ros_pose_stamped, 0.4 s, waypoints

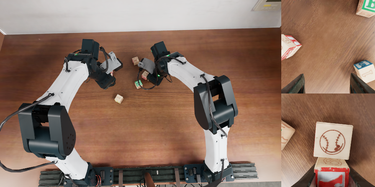R 443 -37 21, 17 28 -94, 85 -53 0, 30. L 409 163 96, 20 -27 -94, -78 -62 1, 54. Camera 71 25 789, 35 0 -93, -3 -100 -1
right_pose: {position: {x: 0.4434, y: -0.0374, z: 0.0208}, orientation: {x: -0.862, y: -0.479, z: -0.146, w: 0.083}}
right_gripper: {position: 0.0296}
left_pose: {position: {x: 0.4085, y: 0.1633, z: 0.0960}, orientation: {x: 0.887, y: -0.429, z: 0.150, w: 0.077}}
left_gripper: {position: 0.0539}

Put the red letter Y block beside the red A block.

right_pose: {position: {x: 0.4329, y: -0.0664, z: 0.0976}, orientation: {x: -0.816, y: -0.548, z: -0.160, w: 0.086}}
right_gripper: {position: 0.0000}
left_gripper: {position: 0.0542}
